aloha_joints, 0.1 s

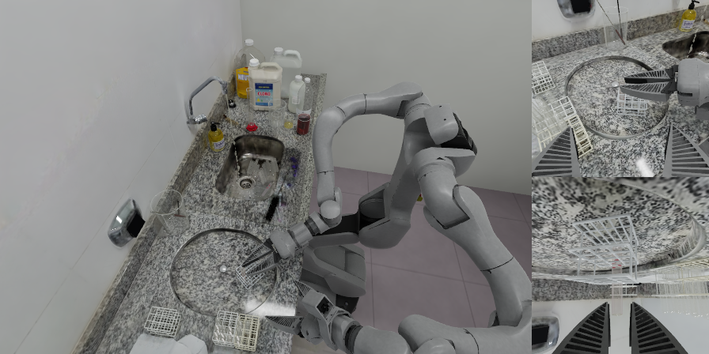R joints 1 13 -125 -93 -79 -27 61, 493 368 255, 74 61 -30, -63 77 1, 26. L joints 149 47 -80 -122 -45 42 -59, 360 467 319, 67 -38 -64, -50 -87 0, 118. Camera 360 724 1153, 13 -64 -75, -98 -20 0
[2.603, 0.815, -1.391, -2.125, -0.782, 0.738, -1.031, 0.98, 0.015, 0.228, -2.186, -1.626, -1.384, -0.466, 1.061, 0.22]

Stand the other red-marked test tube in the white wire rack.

[2.603, 0.815, -1.391, -2.125, -0.782, 0.738, -1.031, 1.00, 0.101, 0.188, -2.142, -1.746, -1.364, -0.452, 1.115, 0.22]
